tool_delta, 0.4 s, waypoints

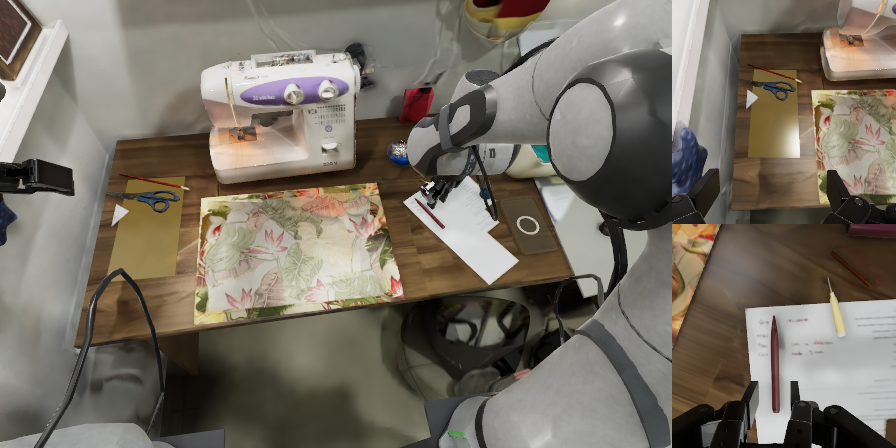R 270 751 564, 2 100 1, 83 -2 55, 30. L -392 425 323, -4 88 48, 99 -1 11, 88. Camera 817, 3 84 55, 100 -3 0

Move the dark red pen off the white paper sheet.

R506497553502500499501
